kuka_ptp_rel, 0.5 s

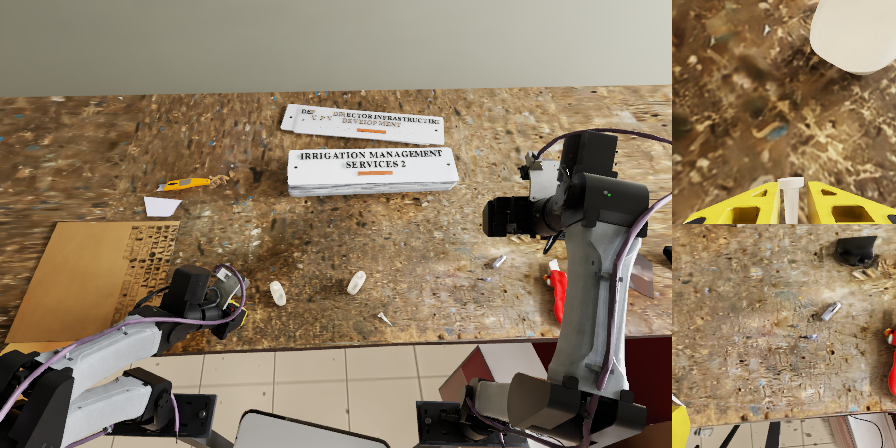R joints -13 76 98 -83 -6 -12, 274 -358 328, 50 -2 -87, 0 -100 2, 94. L joints -20 63 15 -7 15 7, 216 185 38, 44 -44 -79, -56 -81 14, 12. Camera -146 -37 914, 57 1 -82, 3 -100 1

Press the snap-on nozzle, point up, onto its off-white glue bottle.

L: PTP_REL {A1 4.15, A2 21.10, A3 27.97, A4 -29.43, A5 14.39, A6 -31.91}
L: GRIP(0.0)
